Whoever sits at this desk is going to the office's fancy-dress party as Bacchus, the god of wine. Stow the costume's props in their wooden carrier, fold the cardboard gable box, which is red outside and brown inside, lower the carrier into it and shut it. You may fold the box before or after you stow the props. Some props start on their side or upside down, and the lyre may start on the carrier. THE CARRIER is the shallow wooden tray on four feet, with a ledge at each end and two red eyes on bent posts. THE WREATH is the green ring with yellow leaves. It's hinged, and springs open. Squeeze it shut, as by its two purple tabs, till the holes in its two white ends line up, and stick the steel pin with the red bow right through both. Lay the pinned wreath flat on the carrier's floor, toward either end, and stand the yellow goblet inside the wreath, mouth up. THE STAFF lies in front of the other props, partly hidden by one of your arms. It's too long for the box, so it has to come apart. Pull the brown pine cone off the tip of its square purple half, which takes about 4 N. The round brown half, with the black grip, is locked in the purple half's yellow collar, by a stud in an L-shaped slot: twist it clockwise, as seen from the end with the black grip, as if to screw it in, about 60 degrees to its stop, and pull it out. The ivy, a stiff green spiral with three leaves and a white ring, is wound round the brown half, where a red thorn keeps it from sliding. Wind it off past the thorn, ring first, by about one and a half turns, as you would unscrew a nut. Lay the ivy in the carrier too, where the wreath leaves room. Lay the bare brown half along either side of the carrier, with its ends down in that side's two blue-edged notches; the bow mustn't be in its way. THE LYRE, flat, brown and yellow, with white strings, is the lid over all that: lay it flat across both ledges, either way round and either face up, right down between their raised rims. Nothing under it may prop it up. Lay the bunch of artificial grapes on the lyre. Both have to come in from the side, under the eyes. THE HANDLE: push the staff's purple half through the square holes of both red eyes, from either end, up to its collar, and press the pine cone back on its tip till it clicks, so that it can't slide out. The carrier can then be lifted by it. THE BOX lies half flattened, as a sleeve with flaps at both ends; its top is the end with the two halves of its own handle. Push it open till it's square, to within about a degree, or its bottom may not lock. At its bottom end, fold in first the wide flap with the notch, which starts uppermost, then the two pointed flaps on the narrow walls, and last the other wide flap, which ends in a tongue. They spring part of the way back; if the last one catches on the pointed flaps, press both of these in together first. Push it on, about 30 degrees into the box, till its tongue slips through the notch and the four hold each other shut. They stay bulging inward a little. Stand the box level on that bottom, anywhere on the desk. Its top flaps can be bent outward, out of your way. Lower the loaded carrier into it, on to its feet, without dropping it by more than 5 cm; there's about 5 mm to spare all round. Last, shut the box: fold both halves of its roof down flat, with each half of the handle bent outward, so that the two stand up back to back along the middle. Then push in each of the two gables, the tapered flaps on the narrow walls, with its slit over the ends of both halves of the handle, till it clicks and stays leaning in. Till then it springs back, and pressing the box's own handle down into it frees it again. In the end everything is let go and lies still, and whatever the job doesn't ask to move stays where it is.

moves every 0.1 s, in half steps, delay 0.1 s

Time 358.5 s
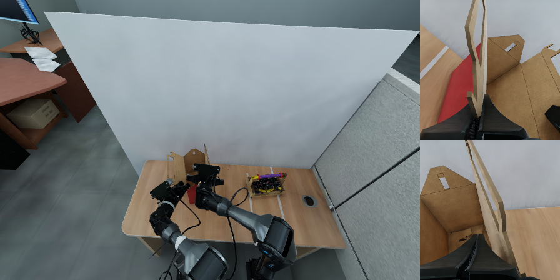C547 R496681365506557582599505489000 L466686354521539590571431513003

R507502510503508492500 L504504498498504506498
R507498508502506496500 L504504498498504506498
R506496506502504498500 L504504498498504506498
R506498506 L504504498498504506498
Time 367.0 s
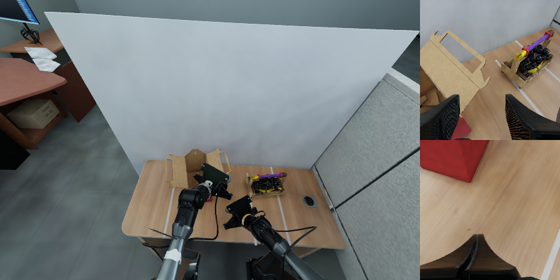C547 R527707326474581552589500546000 L514664344548563561580497440049

L576502531504530506500
L579510535504532506500
L579514541506530504500
L579518543508528501500
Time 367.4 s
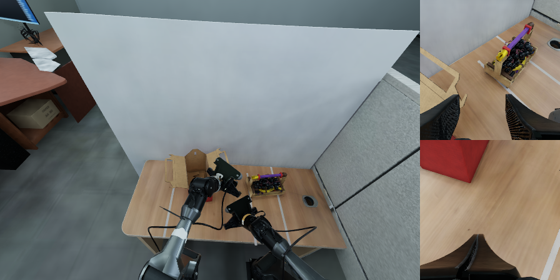C547 R527707326474581552589500546000 L526668348556567548567497426049

L579522545508526501500
L559514536508518501500
L559514536508518499500
L565518538508520499500
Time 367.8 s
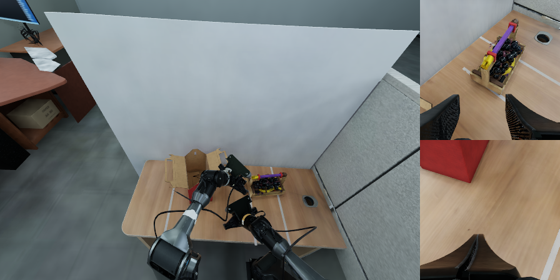C547 R527707326474581552589500546000 L537673352560569540557498418049

L575524543508524499500
L559516536508518499500
L559516536508518499500
L563520538508518501500
